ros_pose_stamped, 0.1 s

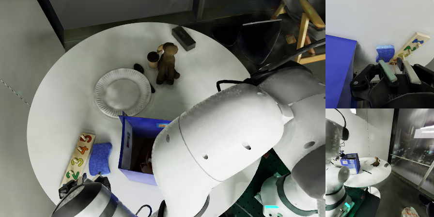R 446 459 78, 50 -34 -80, 58 81 1, 42. Camera 210 384 805, 34 -30 -89, -66 -76 1
pose: {position: {x: 0.4461, y: 0.4590, z: 0.0779}, orientation: {x: 0.292, y: 0.902, z: -0.090, w: 0.304}}
gripper: {position: 0.0418}

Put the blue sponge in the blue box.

pose: {position: {x: 0.4648, y: 0.4454, z: 0.0482}, orientation: {x: 0.295, y: 0.902, z: -0.094, w: 0.301}}
gripper: {position: 0.0783}
